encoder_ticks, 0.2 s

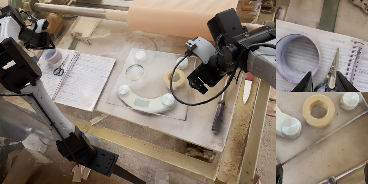R joints 38 106 93 -49 -12 -23, 339 -12 167, 23 45 -87, 90 -44 1, 98. L joints 49 126 118 -59 11 30, 369 688 143, 40 16 -90, 29 -96 -4, 28. Camera -34 -70 695, 41 38 -83, 36 -90 -23
2476,3257,3102,1493,1907,1782,98,2602,3481,3395,1376,2177,2386,28

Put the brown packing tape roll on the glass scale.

2476,3257,3101,1493,1907,1782,98,2605,3509,3418,1367,2180,2382,28
